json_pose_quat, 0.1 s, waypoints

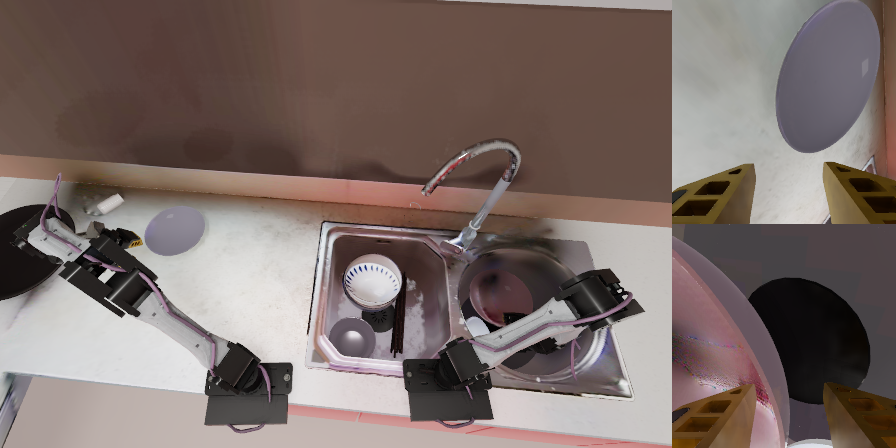R 160 -483 48, 47 1 -88, -88 1 -47, 41. L 306 547 302, 44 -39 -81, 64 -49 59, 40. Camera -169 27 1145, 54 -1 -84, -2 -100 -1
{"right": {"position": [0.160, -0.483, 0.048], "rotation": [0.176, -0.683, 0.690, -0.166], "gripper": 0.041}, "left": {"position": [0.306, 0.547, 0.302], "rotation": [0.286, 0.856, 0.414, 0.117], "gripper": 0.040}}

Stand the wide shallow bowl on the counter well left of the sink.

{"right": {"position": [0.159, -0.483, 0.048], "rotation": [0.179, -0.684, 0.688, -0.162], "gripper": 0.040}, "left": {"position": [0.316, 0.548, 0.346], "rotation": [0.289, 0.851, 0.401, 0.177]}}
